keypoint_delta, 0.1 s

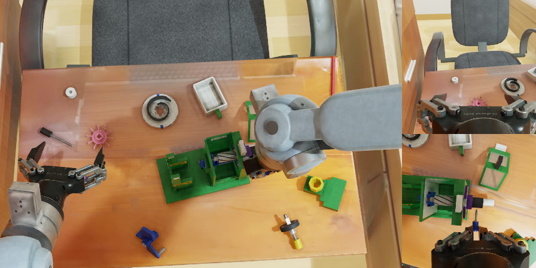R 115 1031 257, -3 100 2, 95 2 32, 10. L -227 968 294, 9 60 79, 99 -2 -10, 104. Camera 1099, 0 95 31, 100 0 0

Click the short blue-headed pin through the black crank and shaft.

R498500504509500503490499497
